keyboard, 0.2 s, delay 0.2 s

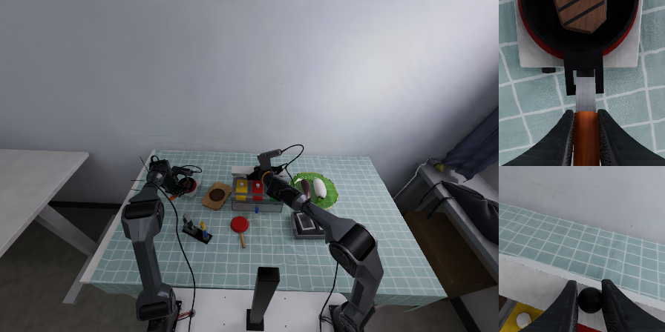R 59 609 588, -20 48 86, 96 -10 27, 18. L -327 791 577, 4 99 15, 97 0 -24, 17. Camera 865, 2 71 70, 100 -2 0

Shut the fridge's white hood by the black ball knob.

R> a1 f20 s19 k3 x12 L> a1 f3 s3 i5 l1 x15
